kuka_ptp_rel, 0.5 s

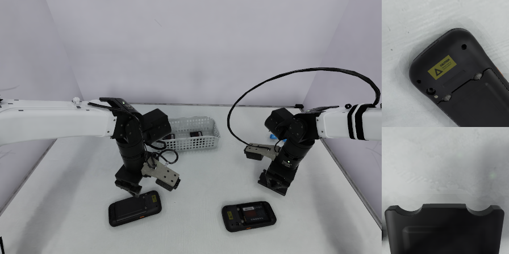R joints 26 100 65 -51 -2 -32, 284 -260 61, 4 6 -100, 84 -55 0, 59. L joints -47 108 83 -64 2 62, 237 142 88, -1 -2 -100, -94 33 0, 69. Camera -86 4 589, 76 0 -65, 2 -100 2

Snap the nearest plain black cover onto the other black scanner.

R: PTP_REL {A1 9.65, A2 -4.18, A3 -4.29, A4 1.78, A5 -0.86, A6 -9.39}
R: GRIP(48.1)
L: PTP_REL {A1 -0.07, A2 -0.05, A3 -0.14, A4 0.14, A5 0.01, A6 16.25}
L: GRIP(68.8)
